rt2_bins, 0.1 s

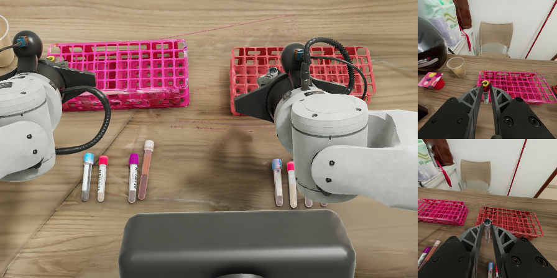R 445 -96 186, 77 10 -62, 13 -99 0, 15. L 484 242 163, 78 9 -62, 11 -99 -1, 15. Camera -8 18 852, 46 -2 -89, -2 -100 2

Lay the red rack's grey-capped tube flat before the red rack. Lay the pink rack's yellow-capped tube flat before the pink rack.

0 121 112 113 124 155 124 255 115 117 114 124 155 126 230
